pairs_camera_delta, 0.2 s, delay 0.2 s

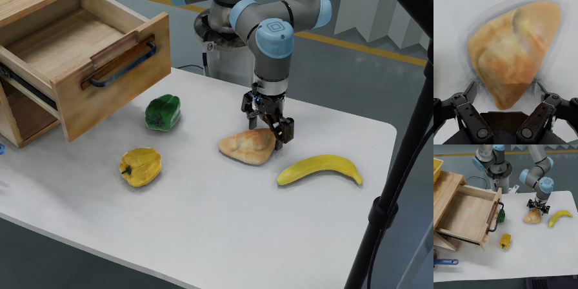R 119 -16 1269, 0 69 73, -65 -55 52, 89. Camera 929, 0 -68 -73

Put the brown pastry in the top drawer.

position x=-1 y=+1 z=+3 rotation rx=+0.1 ry=+0.0 rz=+0.0 grip=-40
